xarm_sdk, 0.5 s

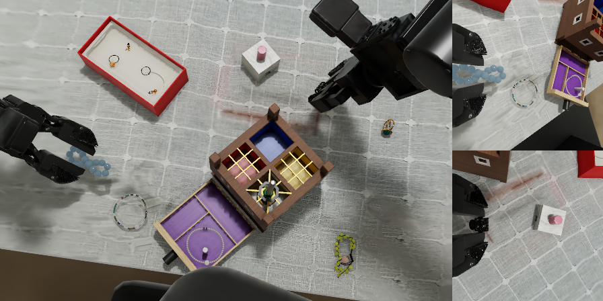R 499 -86 77, 16 29 -94, 85 -52 -2, 25. L 322 309 56, -11 -57 -81, -93 34 -11, 26. Camera 154 39 867, 26 4 -97, 14 -99 0
right.set_servo_cartesian([499.2, -85.7, 76.5, -179.0, -19.1, 58.1])
right.set_gripper_position(253)
left.set_servo_cartesian([322.5, 309.4, 56.1, -172.3, -34.7, -114.4])
left.set_gripper_position(270)

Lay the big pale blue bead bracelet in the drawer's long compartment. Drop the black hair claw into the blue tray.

right.set_servo_cartesian([441.7, -41.1, 163.8, -180.0, -17.2, 59.5])
right.set_gripper_position(179)
left.set_servo_cartesian([288.3, 179.1, 79.8, -150.1, -31.4, -140.8])
left.set_gripper_position(204)
